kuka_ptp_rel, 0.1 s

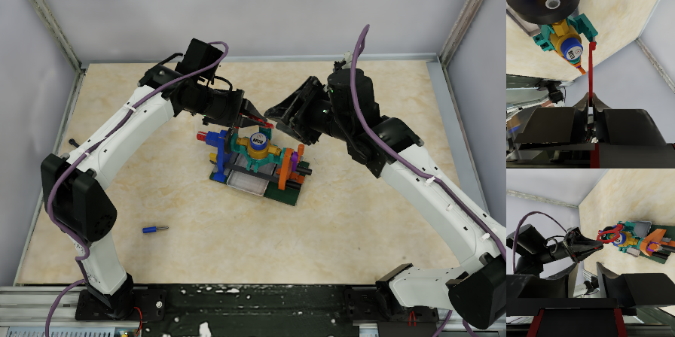R joints 32 72 72 -26 -8 63, 308 -54 307, 67 59 -46, -8 -55 -83, 38. L joints -31 105 101 -54 24 -101, 346 -17 245, 22 -60 -77, 84 -29 47, 6. Camera -167 -35 953, 49 4 -87, 1 -100 -4

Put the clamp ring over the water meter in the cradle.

R: GRIP(38.1)
L: PTP_REL {A1 0.07, A2 -0.25, A3 -0.93, A4 0.59, A5 0.05, A6 0.07}
L: GRIP(0.0)
